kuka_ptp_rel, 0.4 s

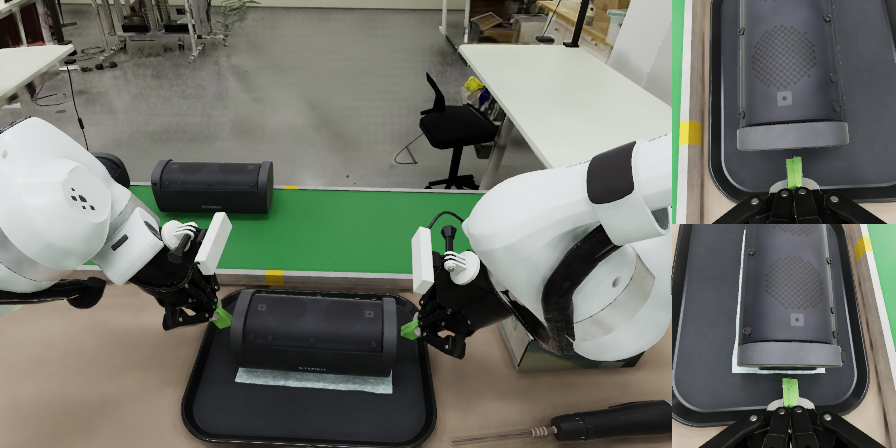R joints 49 -19 -9 -160 69 165 -111, 351 -117 69, 21 55 -81, 98 -7 20, 0. L joints -18 -18 -7 -154 -53 144 114, 371 157 70, 3 -51 -86, -99 7 -7, 0. Camera -51 -4 576, 79 -1 -62, 0 -100 1

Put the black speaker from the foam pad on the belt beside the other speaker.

R: PTP_REL {A1 2.47, A2 3.06, A3 -1.07, A4 1.79, A5 6.12, A6 0.95, A7 -5.11}
L: PTP_REL {A1 -1.28, A2 2.01, A3 -0.46, A4 0.25, A5 -2.37, A6 2.04, A7 1.33}
L: GRIP(0.1)
